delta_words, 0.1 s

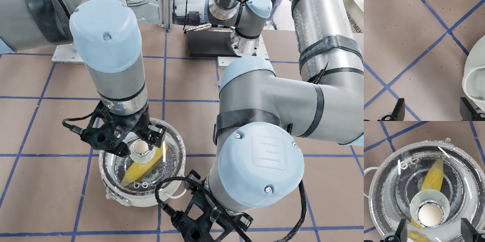R -76 470 213, 0 100 1, -93 0 37, 66. L 92 500 69, 0 100 0, -77 0 64, 71. Camera 707, 5 87 50, 100 -6 0

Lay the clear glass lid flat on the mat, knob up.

R right 2 down 19 tipaway 0 close 8 L right 0 close 1
